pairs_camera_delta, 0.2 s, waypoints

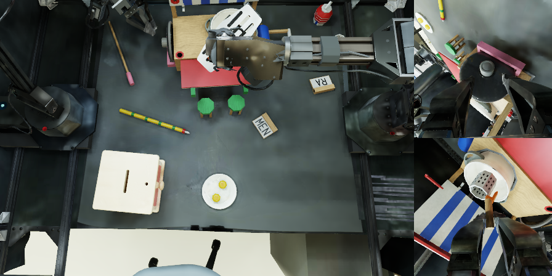R 48 -255 653, 10 -48 87, -69 60 41, 10. L -155 -309 782, 53 66 52, -3 -61 79, 39. Camera 818, -1 -22 -97

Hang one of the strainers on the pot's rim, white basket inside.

R: position x=-22 y=-16 z=-2 rotation rx=+0.5 ry=-1.7 rz=-2.7 grip=-10 | L: position x=+0 y=+0 z=+0 grip=+1
